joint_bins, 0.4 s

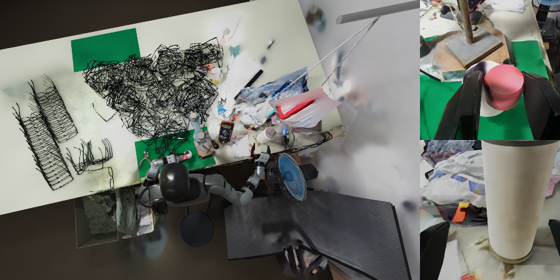R joints 28 -34 -35 14 55 -13 31, 146 -464 111, 92 -34 -18, -36 -93 -4, 81. L joints -4 43 -12 -40 -19 25 -57, 162 13 107, 8 -94 -35, -100 -7 -4, 29. Camera 77 -130 1133, 16 -3 -99, -18 -98 0

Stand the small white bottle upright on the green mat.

125 128 128 131 127 127 128 255 128 128 128 128 128 128 128 1
